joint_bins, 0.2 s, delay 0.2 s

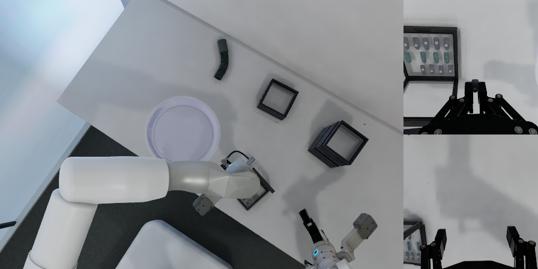R joints 52 54 -54 -105 143 27 -73, 469 -225 98, 36 12 -93, -30 -92 -24, 72. L joints -105 10 123 -73 11 -40 -53, 475 29 80, 10 -2 -100, 24 97 0, 6. Camera 397 95 1158, 11 7 -99, 53 -85 0

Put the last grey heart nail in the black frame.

128 128 128 128 128 128 128 255 137 114 122 141 130 129 124 14
